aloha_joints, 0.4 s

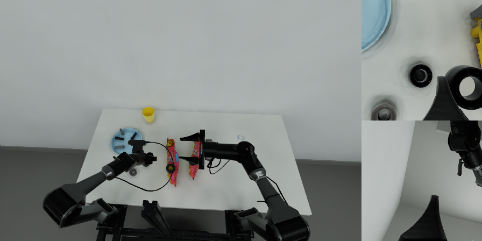R joints 19 70 -53 88 68 64, 188 -28 379, 4 100 -8, -96 2 -27, 62. L joints -32 75 -37 10 25 -40, 263 155 117, 48 -20 -86, -6 -98 19, 45. Camera -134 -39 1023, 57 3 -82, 5 -100 -1
[-0.563, 1.304, -0.646, 0.170, 0.443, -0.698, 0.45, 0.326, 1.216, -0.924, 1.542, 1.191, 1.112, 0.62]

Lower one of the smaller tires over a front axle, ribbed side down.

[-0.556, 1.136, -0.691, -0.190, 0.477, -0.439, 0.34, 0.336, 1.254, -0.930, 1.560, 1.178, 1.041, 0.63]
